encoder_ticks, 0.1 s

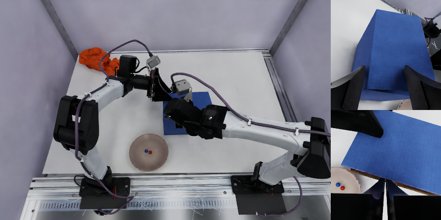R joints 66 86 72 -37 37 35, 231 3 190, 76 22 -62, 29 -96 2, 0. L joints -17 102 68 -6 74 7, 325 39 192, -6 -99 -16, -86 -3 51, 65. Camera -137 47 855, 50 1 -86, -1 -100 -2
2796,3032,2865,1630,2474,2443,0,1860,3208,2827,1982,2892,2125,65

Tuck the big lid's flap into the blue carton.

2799,3019,2867,1621,2468,2458,0,1854,3190,2813,1986,2859,2136,64
